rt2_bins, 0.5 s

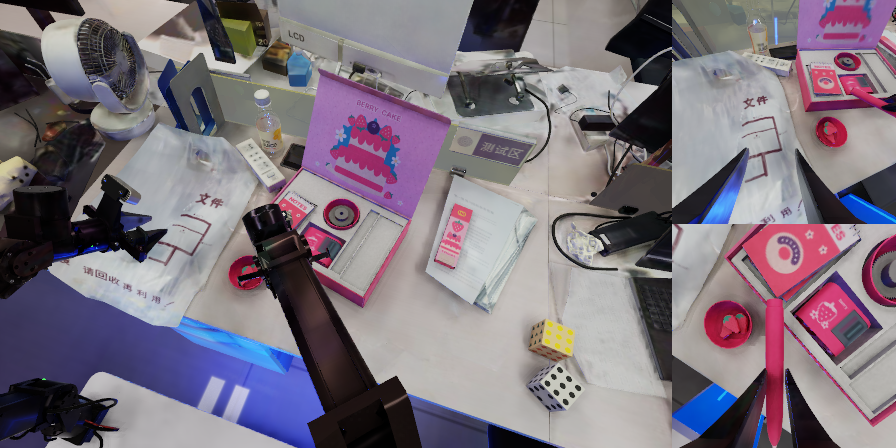R 364 24 106, 31 20 -93, 57 -82 1, 18. L 346 294 170, 72 -26 -64, -34 -94 0, 47. Camera 119 -162 756, 50 16 -85, 31 -95 0

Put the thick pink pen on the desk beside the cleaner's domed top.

0 87 163 123 127 128 199 241 128 128 128 128 128 128 117
